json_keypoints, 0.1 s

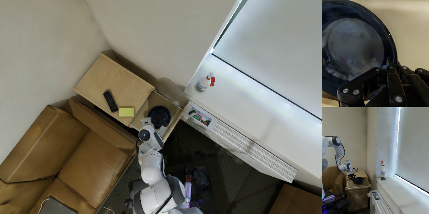R 561 70 23, 16 -14 -98, -72 67 -21, 6. Camera 491 28 1373, 15 -4 -99, -19 -98 1
{"arm": {"points": [541.1, 86.6, 140.5, 569.9, 61.3, 26.0, 551.1, 78.8, 20.4]}}

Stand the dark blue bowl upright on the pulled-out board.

{"arm": {"points": [537.6, 82.7, 136.3, 564.6, 57.6, 21.5, 547.2, 73.7, 16.5]}}
